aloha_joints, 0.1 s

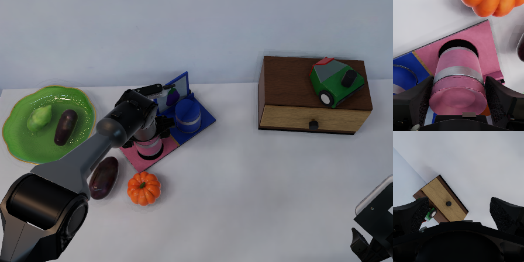R joints -6 37 -28 -1 45 -53, 192 -323 195, 66 -10 -75, -53 64 -56, 96. L joints -23 120 -90 10 53 -45, 432 138 77, 25 7 -96, -25 97 0, 66. Camera 3 2 855, 49 1 -87, -1 -100 -2
[-0.410, 2.091, -1.578, 0.176, 0.919, -0.778, 0.66, -0.113, 0.648, -0.491, -0.023, 0.783, -0.931, 0.96]

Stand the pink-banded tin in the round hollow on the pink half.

[-0.409, 2.098, -1.573, 0.175, 0.904, -0.783, 0.50, -0.113, 0.648, -0.491, -0.023, 0.783, -0.931, 0.98]
